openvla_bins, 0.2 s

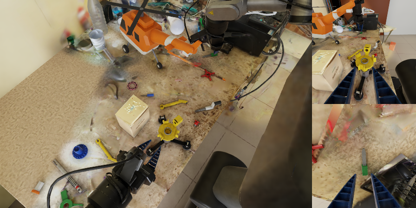R 280 -262 924, 19 35 91, -18 -90 39, 31. L -8 133 596, 55 -57 61, 82 50 -28, 33. Camera 733, 0 -48 -88

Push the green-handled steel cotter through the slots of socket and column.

127 128 128 128 128 128 77 128 128 128 128 128 128 85
